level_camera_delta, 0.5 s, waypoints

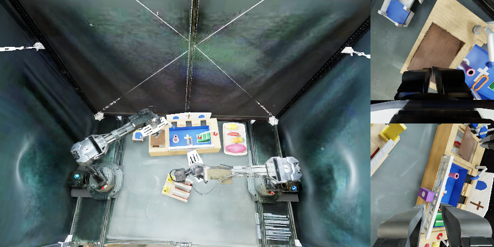R 57 1012 272, -28 84 46, -33 -54 78, 19. L -135 1091 437, 0 100 -1, 82 1 57, 0. Camera 1249, 2 90 43, 100 -3 0

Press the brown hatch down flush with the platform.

R550488458484493490501 L502499500500500499500
